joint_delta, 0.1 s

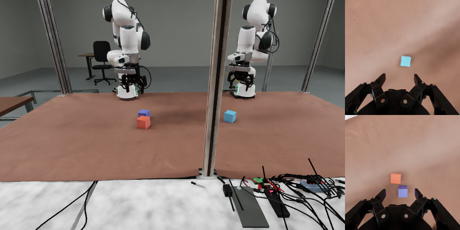R joints 11 8 6 -119 1 125 35, 538 -350 217, -2 0 -100, -31 -95 1, 89. L joints -5 4 -23 -125 2 128 3, 478 279 214, -2 -1 -100, -54 -84 2, 88. Camera 1584 -143 537, -91 1 -40, 1 100 0

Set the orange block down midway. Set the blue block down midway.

R517544503489488565549500 L485546495485541563501501
